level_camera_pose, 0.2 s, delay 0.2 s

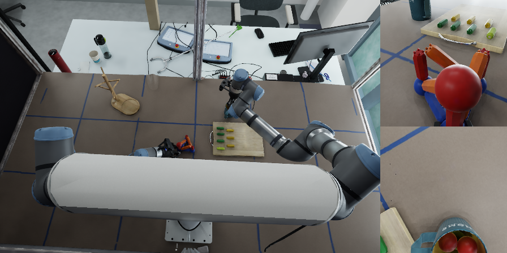R 285 1359 831, 0 100 0, 54 0 84, 39. L -61 1469 546, 69 63 36, 46 0 -89, 34. Camera 1489, 1 90 44, 100 -1 0
R571840458500600500554500584039 L485867387569563536546500411034

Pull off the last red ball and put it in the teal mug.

R571839457500600501553500585040 L484868386568564536546500411000
